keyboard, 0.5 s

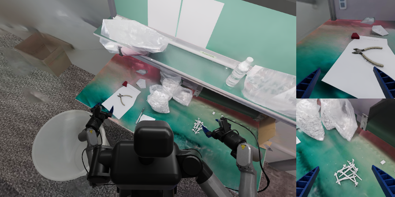R 415 972 339, -32 59 74, 92 0 40, 102. L -313 1102 531, 28 27 92, 96 0 -29, 102. Camera 1185, 1 88 48, 100 -1 0

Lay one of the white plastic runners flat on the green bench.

R> a2 f26 w12 k2 q11 l15 x74
